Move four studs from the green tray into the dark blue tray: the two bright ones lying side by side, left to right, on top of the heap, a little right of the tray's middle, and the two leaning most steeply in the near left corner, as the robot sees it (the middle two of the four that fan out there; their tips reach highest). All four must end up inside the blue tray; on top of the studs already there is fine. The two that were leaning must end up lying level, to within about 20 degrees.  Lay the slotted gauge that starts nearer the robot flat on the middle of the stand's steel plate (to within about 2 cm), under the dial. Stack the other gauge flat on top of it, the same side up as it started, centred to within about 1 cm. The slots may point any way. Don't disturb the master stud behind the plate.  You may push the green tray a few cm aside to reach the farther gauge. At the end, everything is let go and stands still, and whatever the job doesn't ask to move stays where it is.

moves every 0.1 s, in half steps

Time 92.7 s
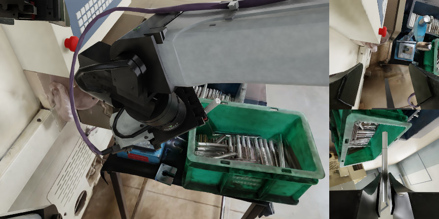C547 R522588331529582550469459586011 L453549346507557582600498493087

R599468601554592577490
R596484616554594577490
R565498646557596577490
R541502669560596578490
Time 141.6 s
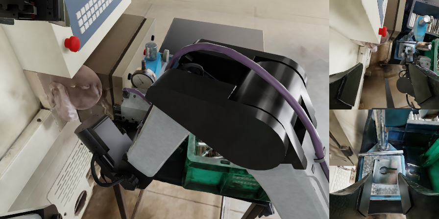C547 R489627356520526594598501479047 L453549346507557582600498493087

R505500506
R506500508
R506500508
R506500508
R505500506
R505500506
R506500508
R506500508
R506500508
R505500506
R505500506
R503514518504504502490
R501526529503506500490
R499532533502508499490
R504540532502508499490
R510540520500506497490
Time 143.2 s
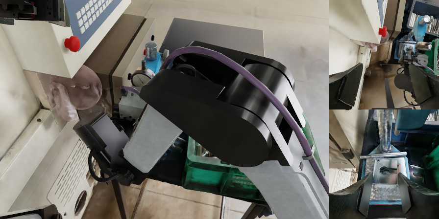C547 R488629359522526594597501477047 L453549346507557582600498493087

R512538513499504496490
R510534513
R505532514
R504518509
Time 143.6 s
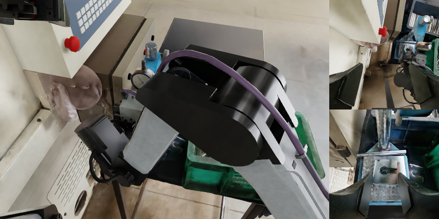C547 R488631359523526594597499477047 L453549346507557582600498493087

R505508504
R507508502
R508508504
R508508504
R508508504
R508508504
R509510506
R508510504
R507508502
R507508502
R507508502
R507508502
R508508504
R507508502
R503516508
R501522512
R503526510
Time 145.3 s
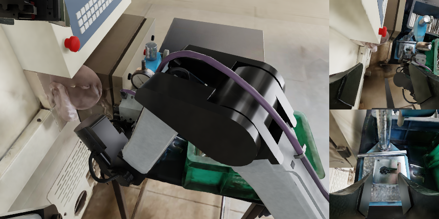C547 R488631359523526594597499477047 L453549346507557582600498493087

R507528510499502498490
R510520503
R512512499
R512512499
R512512499
R512512499
R512512499
R512512499
R512512499
R512512499
R512512499
R512512499
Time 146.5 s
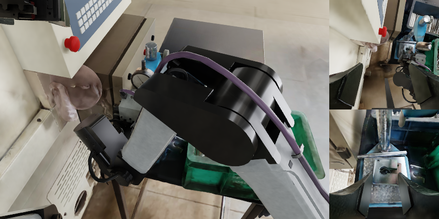C547 R488631360524525594597500476047 L453549346507557582600498493087

R510512497
R509512498
R509512498
R509512498
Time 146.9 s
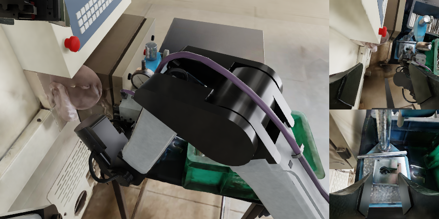C547 R488631360524525594597500476047 L453549346507557582600498493087

R504506499499500498530
R501498502500500500530
R500498500500500500527
R493494500
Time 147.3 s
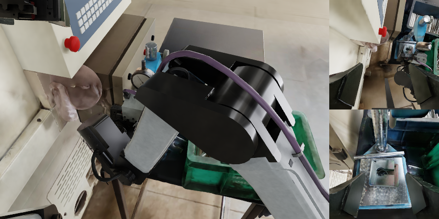C547 R490632360525525593597499475075 L453549346507557582600498493087

R478480484502494503500
R469468468504490505500
R467444459506488508500
R462416456511486514500
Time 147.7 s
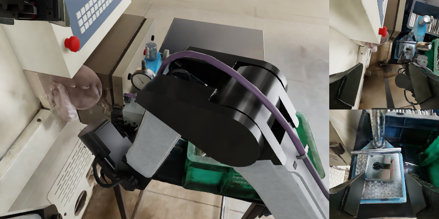C547 R491633357524526594597497476075 L453549346507557582600498493087

R482396451509488516500
R506392448506490511500
R521396455506496508500
R524402462509500506500
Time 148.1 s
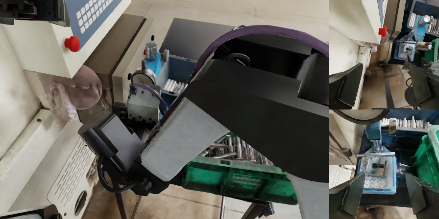C547 R494616349518525595598502481075 L453549346507557582600498493087

R514426472508500504500
R509444478507502502500
R497464490505500504500
R490476497504500505500
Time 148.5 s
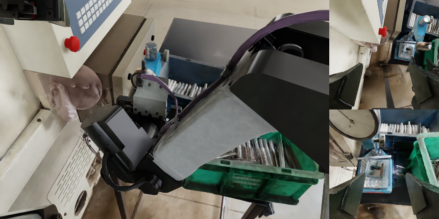C547 R496611347518524595598503481075 L453549346507557582600498493087

R489480498504498505500
R489480498504498505500
R488480497505498506500
R485480496505498506500
R485480496505498506500
R483478497505498506500
R486478498505498506500
R484478499505498506500
R484478499505498506500
R483478497505498506500
R483478497505498506500
R483478497505498506500
R484478499505498506500
R483478497505498506500
R487478500505498506500
R487478500505498506500
R487478500505498506500
R487478500505498506500
R487478500505498506500
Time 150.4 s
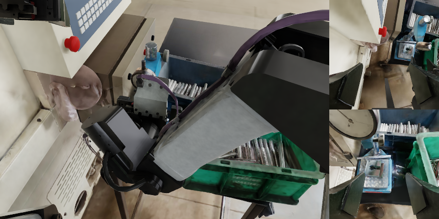C547 R496611347518524595598503481075 L453549346507557582600498493087

R487480500505500506500
R489486498
R490490500
R493492500
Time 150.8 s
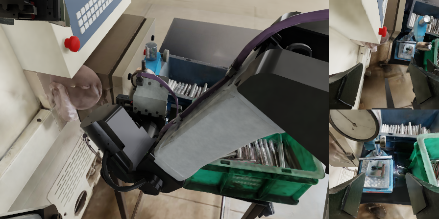C547 R496610347517524596598504482075 L453549346507557582600498493087

done
